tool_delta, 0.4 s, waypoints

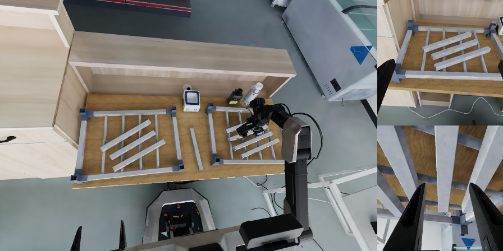R 506 821 390, 23 97 10, -39 -1 92, 44. L -140 615 -53, -12 14 98, 99 -3 13, 106. Camera 947, 16 89 42, 98 -18 0

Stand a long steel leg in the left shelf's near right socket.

R500499522499500500499 L495501513500490494458
